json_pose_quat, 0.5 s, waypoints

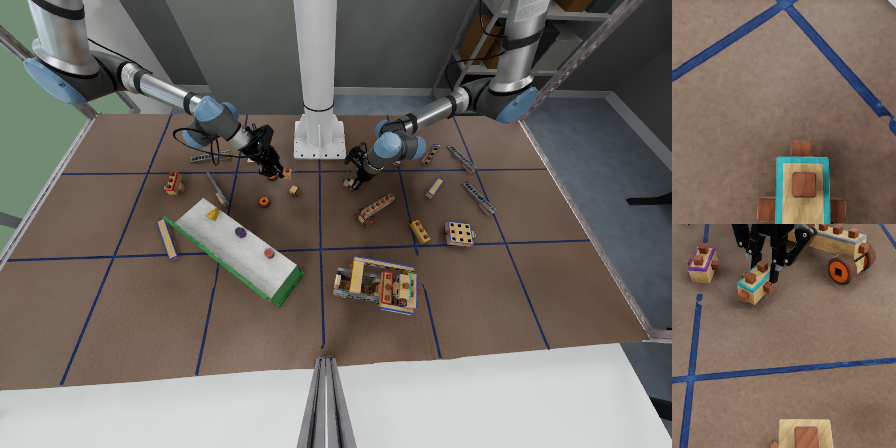R 314 -155 137, 12 56 -82, 99 -12 6, 31. L 314 157 35, -16 -21 -96, -79 61 0, 32. Camera 857 1 809, -41 7 -91, 6 100 5
{"right": {"position": [0.314, -0.155, 0.137], "rotation": [0.179, -0.709, -0.637, -0.244], "gripper": 0.031}, "left": {"position": [0.314, 0.157, 0.035], "rotation": [0.121, 0.438, -0.889, 0.059], "gripper": 0.032}}

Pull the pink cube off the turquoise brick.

{"right": {"position": [0.314, -0.155, 0.138], "rotation": [0.179, -0.708, -0.637, -0.244], "gripper": 0.000}, "left": {"position": [0.315, 0.156, 0.027], "rotation": [0.120, 0.438, -0.889, 0.061], "gripper": 0.000}}
